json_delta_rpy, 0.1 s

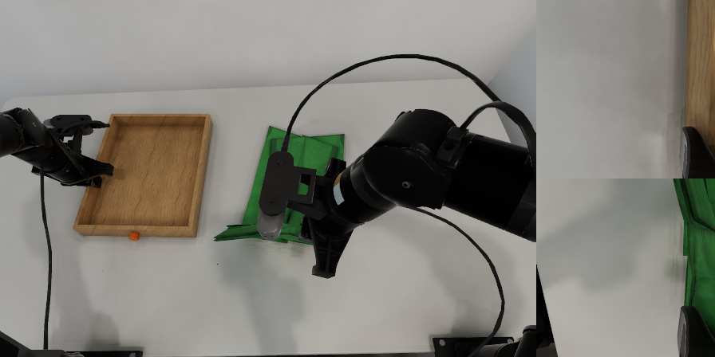R 179 -37 185, 8 28 -96, 98 -22 2, 12. L 365 380 29, 18 -1 -98, -7 -100 0, 8. Camera 17 6 621, 49 2 -87, -3 -100 -4

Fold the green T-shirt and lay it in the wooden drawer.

{"right": {"position": {"x": 8.2, "y": -2.2, "z": 8.8}, "rotation": {"roll": -0.2, "pitch": -1.6, "yaw": 0.1}, "grip": 0.00}, "left": {"position": {"x": -8.7, "y": -2.0, "z": 0.1}, "rotation": {"roll": 0.0, "pitch": 0.0, "yaw": -0.4}, "grip": 0.00}}
